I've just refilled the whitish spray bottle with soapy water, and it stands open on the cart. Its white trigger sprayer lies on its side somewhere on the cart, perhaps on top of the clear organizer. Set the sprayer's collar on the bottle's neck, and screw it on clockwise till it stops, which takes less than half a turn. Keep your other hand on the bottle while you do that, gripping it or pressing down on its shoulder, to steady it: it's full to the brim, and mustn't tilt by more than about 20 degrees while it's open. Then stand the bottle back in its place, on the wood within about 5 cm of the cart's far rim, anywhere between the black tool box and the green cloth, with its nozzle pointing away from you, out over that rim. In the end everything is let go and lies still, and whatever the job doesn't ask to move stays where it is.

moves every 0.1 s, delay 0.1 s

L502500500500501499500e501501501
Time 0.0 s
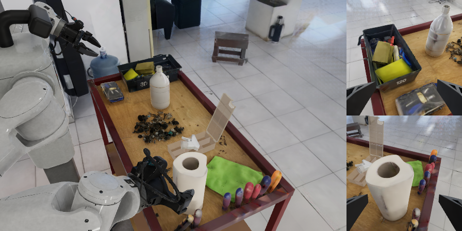C541 R508644352557555561574498432090e393617307 L417649537580560505506501400090e328649477

L509502498499503497500e504503504
L518504496497507495500e508506509
L527504494496510492500e513508515
L534504491495513490500e517510518
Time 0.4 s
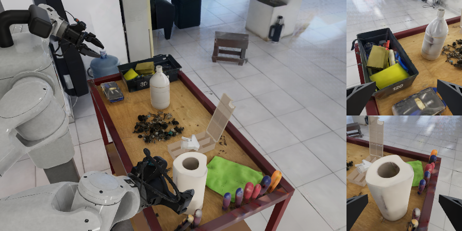C541 R508644352557555561574498432090e393617307 L424650535584554496496498400090e331651480

L540505489494515489500e521511521
L545505486494516488500e524510524
L548505483495517487500e526509525
L549505481495518488500e528507527
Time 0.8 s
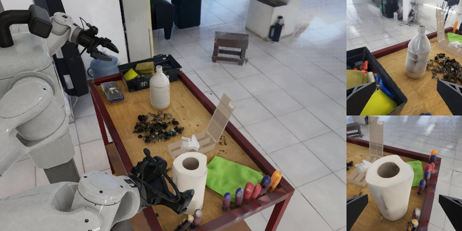C541 R508644352557555561574498432090e393617307 L441653529588538472473494404090e339654489

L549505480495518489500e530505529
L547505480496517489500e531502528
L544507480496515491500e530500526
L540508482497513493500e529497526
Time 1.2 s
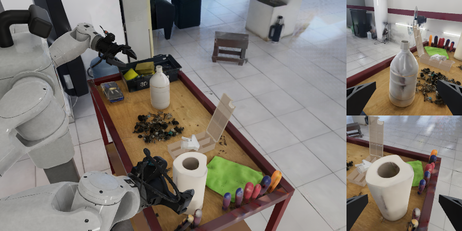C541 R508644352557555561574498432090e393617307 L460656521583522449449494414090e350656500

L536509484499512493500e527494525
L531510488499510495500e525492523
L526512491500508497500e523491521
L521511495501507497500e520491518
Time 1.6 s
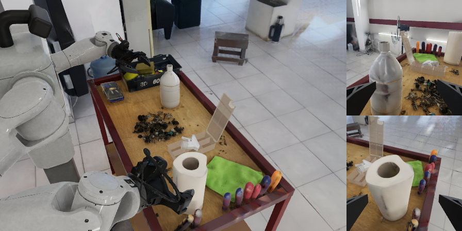C541 R508644352557555561574498432090e393617307 L473660515576514436436497423090e360653508

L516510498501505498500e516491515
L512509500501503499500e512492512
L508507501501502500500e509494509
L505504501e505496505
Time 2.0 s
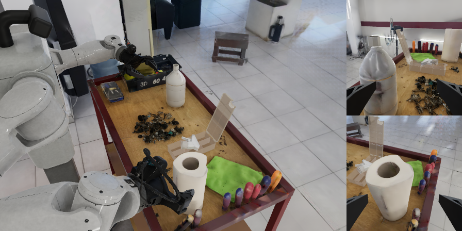C541 R508644352557555561574498432090e393617307 L478664514572514432432499427090e365651513

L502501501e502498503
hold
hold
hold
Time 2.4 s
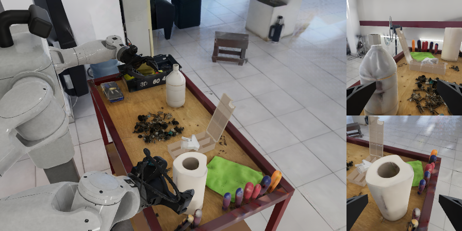C541 R508644352557555561574498432090e393617307 L479665514572514432432499427090e366650514

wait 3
L502500500e500500500
L508500499500497499500e498501498
L515500497500492499500e495503496
L518502494500490500500e491505493
L519504493500489501500e490506492
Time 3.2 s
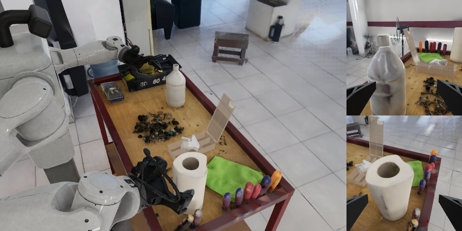C541 R508644352557555561574498432090e393617307 L485664514579514440440501420090e364651513

L519503494500487500500e489505491
L517502493499486500500e487505490
L514503492499486501500e488505490
L511502493499488501500e489505491
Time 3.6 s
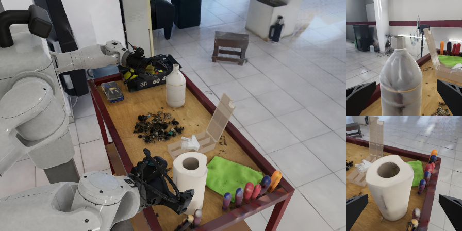C541 R508644352557555561574498432090e393617307 L493664514590514459459501409090e360652510

L507502495499490500500e491504492
L504502496499492500500e492503493
L501502496499495501500e495502495
L500501496e498501498
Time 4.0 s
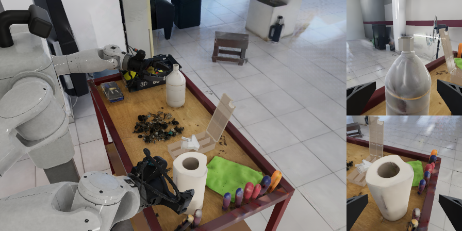C541 R508644352557555561574498432090e393617307 L496665513595514471470500404090e358653508

L500501498
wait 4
R501499501e501500499
R505497504501500499500e505499498
R512493509502500497500e510497495
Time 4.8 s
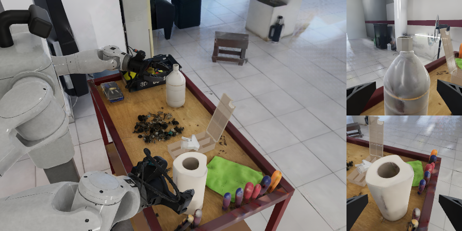C541 R509644353558554561573498432090e395616306 L496665513595514471471500404090e357653507

R517490514503499496500e515496492
R520489519504499496500e520495490
R524487523505499496500e525494489
R527485528506499496500e530493489
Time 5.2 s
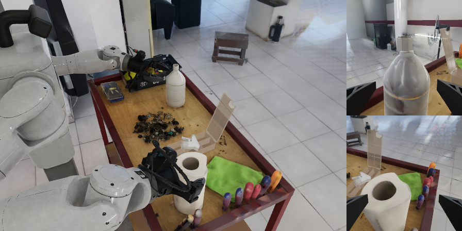C541 R517638360561546564574498432090e402614303 L496665513595514471471500404090e357653507

R529484531507500497500e534492489
R530485535507501498500e537491490
R530487538508502498500e540491492
R529489541509502500500e543491494
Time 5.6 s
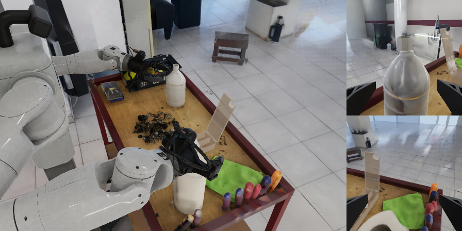C541 R530631374565536567571502430090e417611299 L496665513595514471471500404090e357653507

R527494542509503503500e546491497
R526498543509504505500e548491500
R523505544508505507500e550491504
R520512545506506510500e551491508
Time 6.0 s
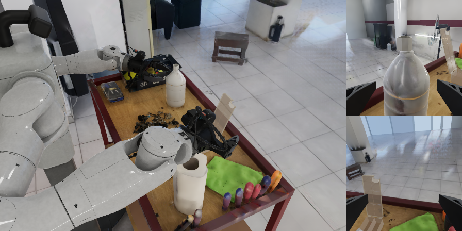C541 R542629391568531566565517426090e436608300 L496665513595514471471500404090e357653507

R514519545505506512500e551492512
R509525544503506514500e549494516
R502533542501506516500e548495519
R496537540499506516500e546496522
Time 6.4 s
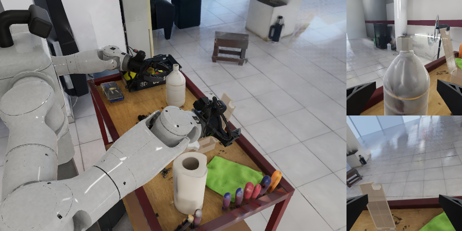C541 R546639408568542560551533420090e455605306 L496665513595514471471500404090e357653507

R489542537496506517500e543497525
R482543533494506518500e541498527
R476544529492505518500e537498529
R472543524490504517500e533499529
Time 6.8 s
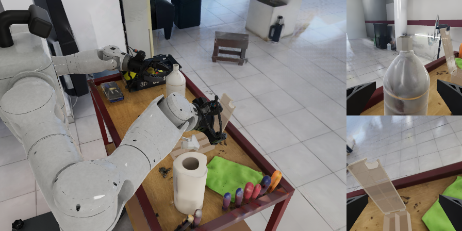C541 R539657420560563549532537413090e471604316 L496665513595514471471500404090e357653507

R468541518489504516500e529500529
R465538513488503514500e525501528
R465533509488502513500e521501526
R467528506489502512500e518501524
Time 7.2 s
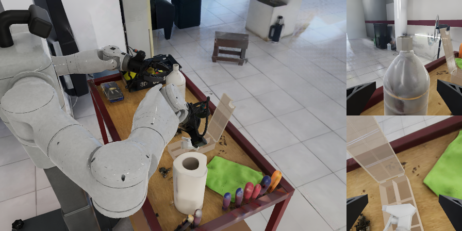C541 R525673425546582533520527406090e482604327 L496665513595514471471500404090e357653507

R472522503490501509500e514501520
R476517501492500507500e510501516
R482512500494500506500e507501512
R490507500496500503500e504501507
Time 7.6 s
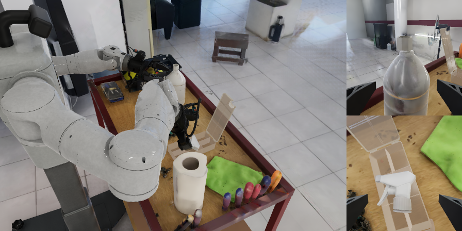C541 R515680425537590522516517403090e486604334 L496665513595514471471500404090e357653507

R497503500e502501503
hold
hold
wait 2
R500501501500500502490 L504500499
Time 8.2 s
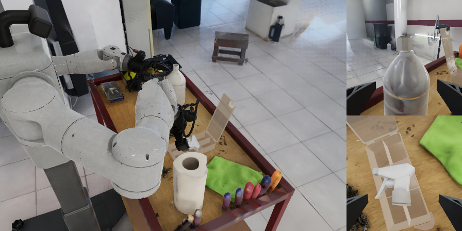C541 R515681425536591521516516403090e487604335 L496665513595514471471500404090e358654507

R500503501500500504490 L508501498
R500504502501500504474 L512499497
R500504502500499505479 L514499497
R499504501500499506489 L515499497
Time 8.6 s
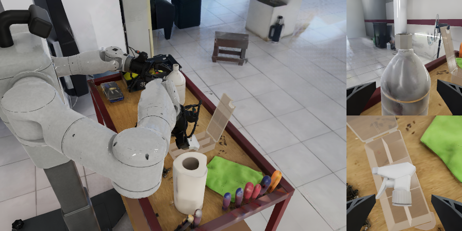C541 R514683426530593521516516403061e488605336 L499666511594515471470500404090e361655507

R500503502500499505500 L514499497
R500505501500499505483 L513498498
R500505502500500505483 L512498498
R500505502500500505491 L511498499
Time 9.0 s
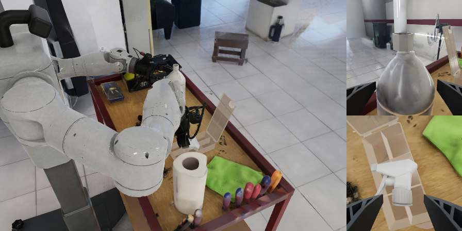C541 R515685426524595521515517403044e488605337 L504667510595515471470500404090e365656507

R500505502500499504500 L510498499
R500505502500499504500 L509498499
R499504502500500504500 L508498499
R500503501 L506498500
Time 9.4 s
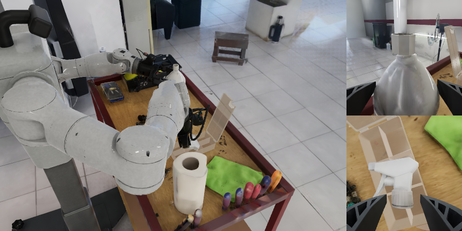C541 R515686427519596521515518403043e489605338 L507667509595514471470500404090e368657507

R500504501501499502500 L505498500
R499505502501499503500 L504499500
R500505501 L504499500
R500504501500500502500 L504498501
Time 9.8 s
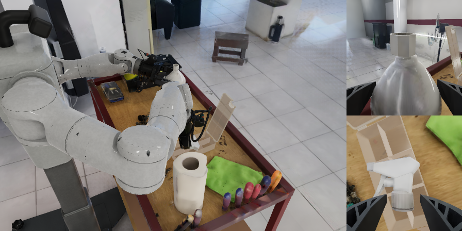C541 R515688427516596521515519403043e489606339 L509667509595514471470499404090e369658506

R499504501 L504498501
R499505501500499502500 L503498500
R499505501 L503498500
R499504501 L503498501
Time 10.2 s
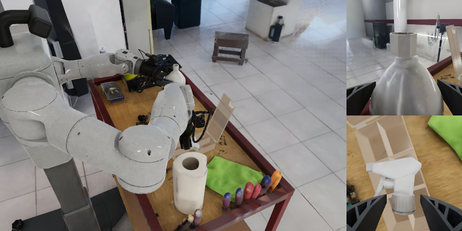C541 R515689428515597521515519403043e489607339 L509667508595514471470499404090e370658506

R499503501500500502500e500507501 L503498501
R499503500e500508501 L502498501
R500502501 L501498501
R500502500 L501498501
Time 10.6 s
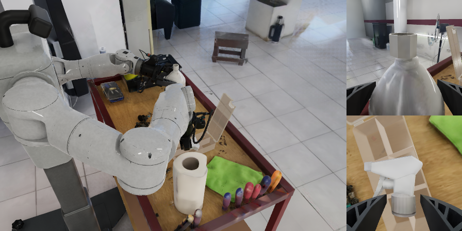C541 R515690428513597521515519403043e489608340 L510667508595514471470500404090e371658506

R500502500 L501498501
R500503501 L501498501
R500503501
R500503501
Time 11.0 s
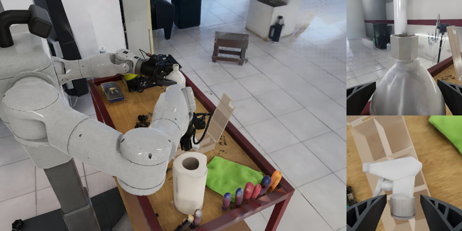C541 R515691428514597521515519403043e489609340 L510667509595514471471500404090e371658506

R500503501
R499504501
R499503500
hold
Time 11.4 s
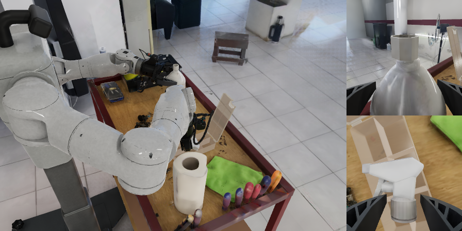C541 R515692428514597521515519403043e490609340 L510667509595514471471500404090e371658506

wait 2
R499501500500500501495 L498500501
R499500500500500501495 L496500503
R499500500500500501460 L496500502500500500460
R500500500500500500461 L498500501500501500460
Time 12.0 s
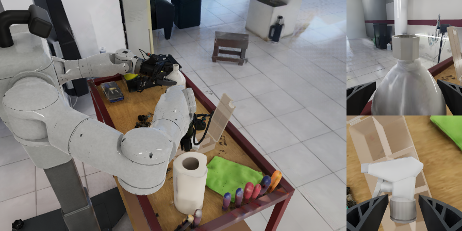C541 R515692428513597521514520403030e490609340 L510667509595514471471500404076e370658506

R500500500500500500471 L499500501500500500460
R500500500500500500471 L499500502500500500460
R500500500500500500471 L499500502501500500460
L499500502501500500460
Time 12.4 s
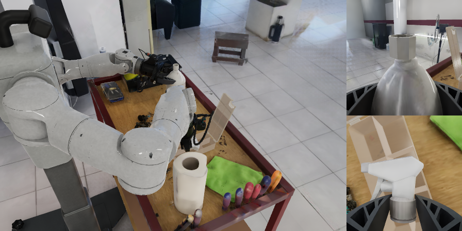C541 R515692428513597521514519403030e490609340 L509667509594514470470500405068e370658507

L500500501500500500460
R500494500
R500488500
R500484501
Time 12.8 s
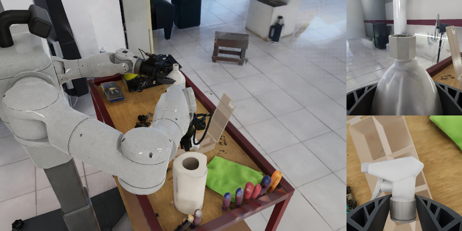C541 R515691428512597521514519403030e490608340 L509667509594514470470500405068e370658507

R501485501
R499486502502500498490 L500500500500503500490
R498486504505500496490 L500500500500505500490
R497486505506500494490 L500500500500506500490
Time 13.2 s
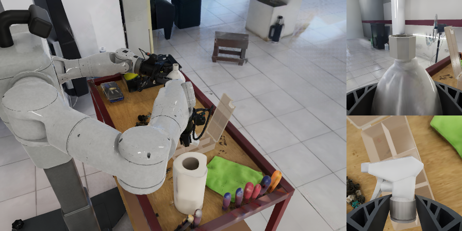C541 R514685429515596524515522404030e489607338 L509667509593514467467500406068e371657508

R497485504505500494490 L500500499500507500490
R496485505506500495490 L500500499500507500490
R498489504504500496490e495503492 L501500499500505500490
R497490503504500496490 L501500498500505500490
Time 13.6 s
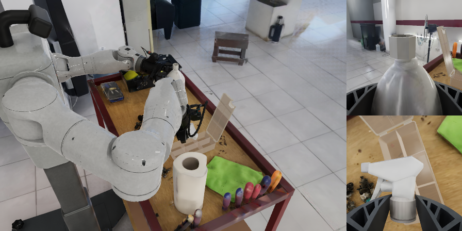C541 R513680431522593531517527405030e487607334 L509667509590514459459500409068e374655510

R495488506505501496490 L500500497500506500490
R494487506505501496490 L500500497500506500490
R494488506505500495490 L500500497500506500490
R496488505505500495490 L501500497500506500490
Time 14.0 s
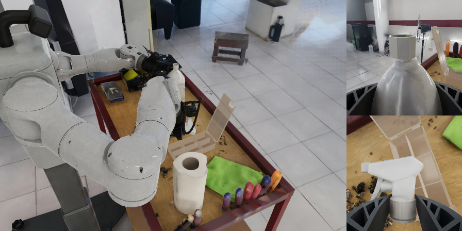C541 R511676433528589537518533407030e485607332 L509667509587514452452500413068e377654512

R496489505504500496490 L501500498500505500490
R497491504503500497490 L501500498500504500490
R497492504503500498490 L500500497500504500490
R498492504503500497490 L500500497500504500490
